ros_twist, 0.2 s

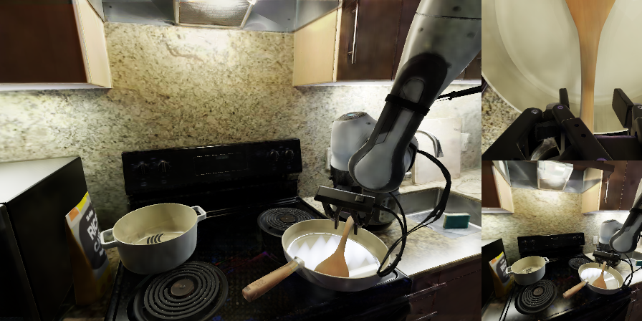R 416 -126 150, 10 -21 -97, 89 45 0, 49. Camera -4 434 534, 86 -44 -26, -46 -89 -3

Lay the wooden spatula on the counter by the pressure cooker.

twist: {linear: {x: 0.005, y: -0.010, z: -0.049}, angular: {x: 0.00, y: 0.00, z: 0.00}}
gripper: {position: 0.049}
